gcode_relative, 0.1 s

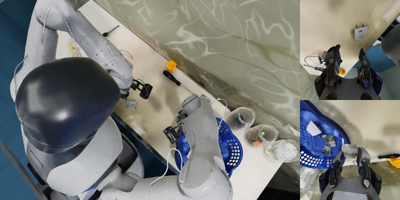R 372 -199 110, -5 1 -100, 13 99 1, 41. L 281 103 85, 2 -1 -100, -90 -43 -1, 53. Camera 125 -229 1137, 19 21 -96, 73 -68 0

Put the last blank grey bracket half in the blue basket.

T1 G91 G1 X-0.7 Y-13.5 Z0.3 A0.1 B0.2 C-1.5 S0.0
T2 G91 G1 X-4.9 Y-11.1 Z-4.0 A0.0 B0.0 C0.2 S53.8
